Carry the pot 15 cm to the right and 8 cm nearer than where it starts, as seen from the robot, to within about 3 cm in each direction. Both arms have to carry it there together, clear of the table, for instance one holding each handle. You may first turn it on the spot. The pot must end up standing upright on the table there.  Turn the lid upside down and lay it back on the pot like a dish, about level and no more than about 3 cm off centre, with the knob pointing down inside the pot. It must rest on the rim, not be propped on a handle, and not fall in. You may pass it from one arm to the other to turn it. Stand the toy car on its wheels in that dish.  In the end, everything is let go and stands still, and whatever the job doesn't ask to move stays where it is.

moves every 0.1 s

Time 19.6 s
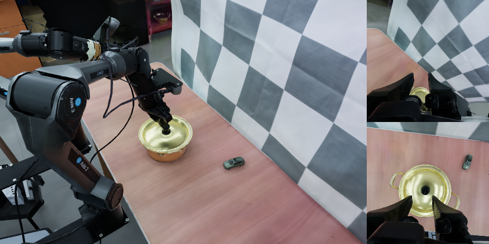C542 R484629396523596516560499420045 L472596427576545547564434460034

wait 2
R502505501
R504511502
R506516503
R507518503
R507518501
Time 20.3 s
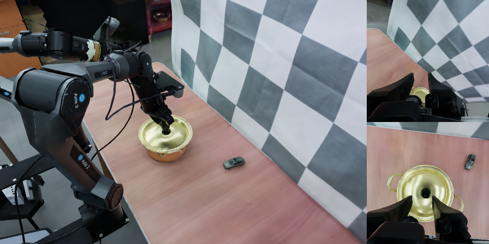C542 R485632397522596516560500420045 L472596427576544547563434460034

R506515501
R505512500
R505510500
R505511499
R505511499
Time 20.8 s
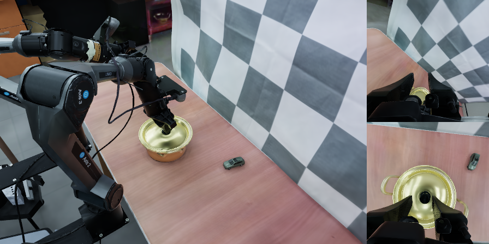C542 R486636398522596516560500420045 L472596427576544547563434460034

R505512499
R504509499
R503506499
R502504498
R502503498
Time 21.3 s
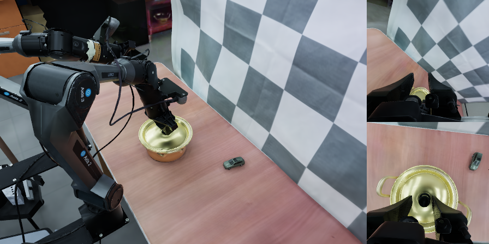C542 R487638398522596516560500420045 L472596427576544547563434460034

R502503498
R502503498
R501502498
R501501499
hold
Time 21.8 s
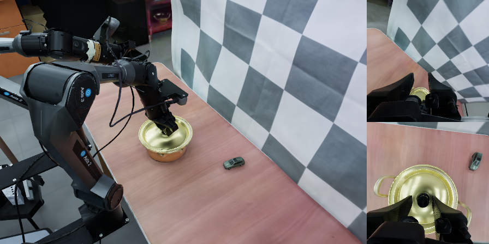C542 R487639398522596516560500420045 L472596427576544547563434460034

hold
R500500500500500500460
R500500500500500500460
R500500500500500500469
R500500500500500500478
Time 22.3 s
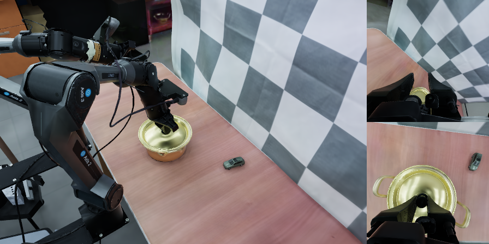C542 R487639398522596516560499420023 L472596427576544547563434460034

R500500500500500500478
R500500500500500500478
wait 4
R500495500
R500490500
R502479500502502501490 L501500498500501500500
R505468501505504502490 L502500495500502500500
R509461503512507504490 L504500490500505500500
R512459504517509506490 L506500485500507500500
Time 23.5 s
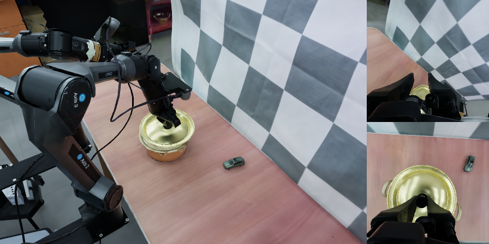C542 R489633398522596519558503418023 L472596426577544546563434458034

R514460505521511508490 L508500478501510500500
R515461506522512509490 L510500473500513500500
R515461507523512509490 L509501468500515500500
R516460508524512508490 L509501465500516500500
R517459508525511508490 L508501462500517500500
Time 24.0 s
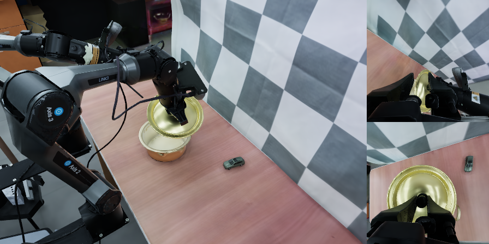C542 R497619398515589543538535414023 L476596414585544530553434447034

R517458509525511508490 L506500464500516500500
R516459509524511507490 L504500470500513500500
R514460508523510507490 L503500475500511500500
R510467506518507505490 L501501482500508500500
R507472506514505503490 L501501487500506500500
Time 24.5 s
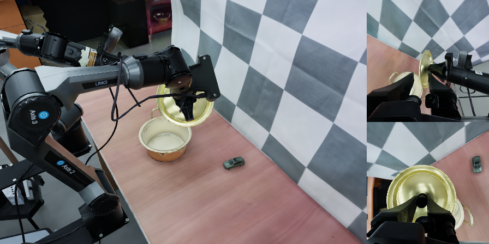C542 R504608400515576563520560422023 L477596404589543516544434439034

R502479505509502501490 L501501492500504500500
R500484504506500500490 L500500495
R498487503504499499490 L500500496
R498488503503499499490 L500501497
R498488503503499499490 L500501497
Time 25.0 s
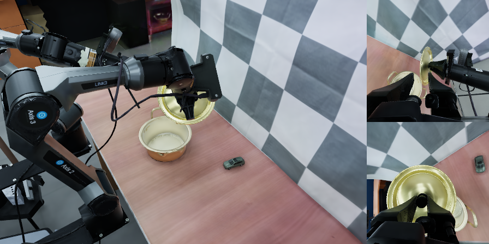C542 R505607400515574565517563424023 L478595403589543515542434438034

R498488503503499499490 L500501497
R499490503 L500501498
R499494502
R499497501
hold
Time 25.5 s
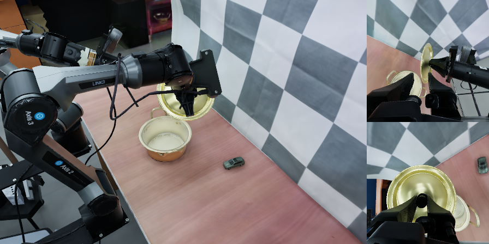C542 R505604401515572567518565426023 L478596402589543514542434438034

hold
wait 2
L507505502
L514510503
L520514503
L522515502
